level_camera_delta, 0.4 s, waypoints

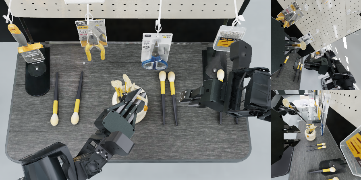R 139 907 358, -59 78 21, 78 62 -11, 23. L 6 861 349, 56 4 82, 70 51 -50, 8. Camera 1143, 0 92 39, 100 0 0

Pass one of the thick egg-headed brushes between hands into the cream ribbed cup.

R630580517525506464501 L483500540459483469492
